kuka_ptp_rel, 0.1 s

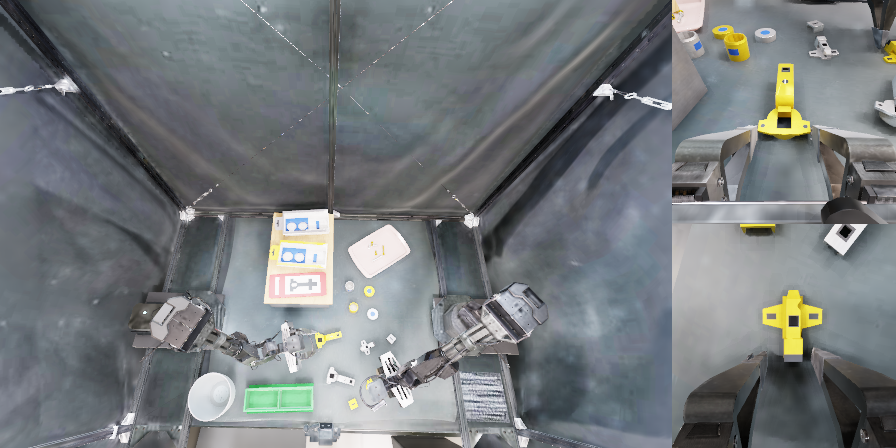R joints 36 2 48 -16 18 26, -185 -179 14, -15 35 -92, 92 39 0, 33. L joints -25 22 48 -54 -47 20, -63 44 18, 24 -82 -51, -96 -28 -1, 49. Camera -164 1 1135, 44 -2 -90, 1 -100 3

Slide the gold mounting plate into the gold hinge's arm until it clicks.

R: GRIP(34.0)
L: GRIP(6.8)
